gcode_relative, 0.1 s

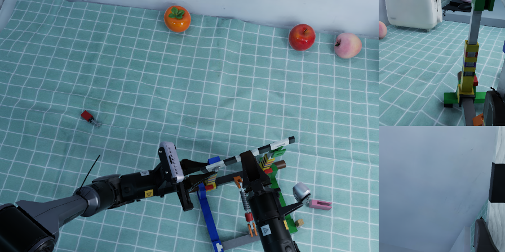R 289 -75 243, 91 41 2, 12 -22 -97, 28. L 278 2 174, 42 -89 -18, -90 -43 -3, 12. Camera -5 3 1022, 41 6 -91, 15 -99 0

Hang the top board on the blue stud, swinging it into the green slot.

T1 G91 G1 X-0.1 Y0.3 Z-0.6 A0.8 B0.4 C-0.3 S0.0
T2 G91 G1 X0.0 Y0.0 Z0.0 A0.0 B0.0 C0.0 S0.0
